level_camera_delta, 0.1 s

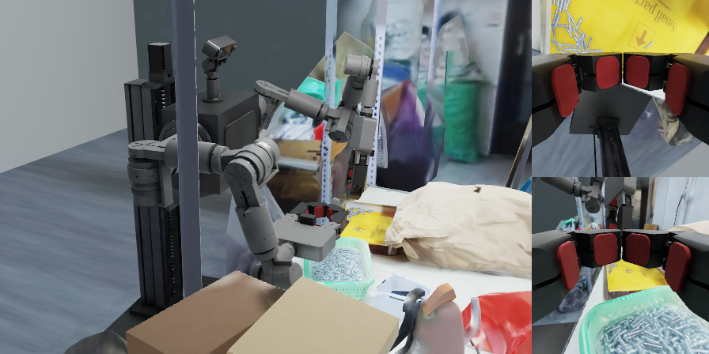R 194 731 1732, 46 -3 89, 89 1 -46, 1. L 290 804 1968, -15 96 -24, -2 -25 -97, 1. Base. Head 0 30. Camera 884, 0 34 94, 100 0 0

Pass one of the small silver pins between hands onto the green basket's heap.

R500500500500500500499 L503499488498495497499
